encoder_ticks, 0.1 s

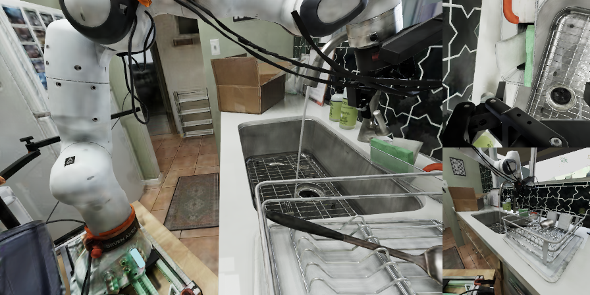R joints -20 16 -25 -92 13 127 -105, 555 -475 448, 28 -21 -94, -78 51 -35, 88. Camera -52 -550 626, 60 67 -43, 70 -70 -12
1824,2228,1767,1006,2191,3487,850,88

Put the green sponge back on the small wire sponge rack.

1832,2216,1763,997,2173,3480,873,88
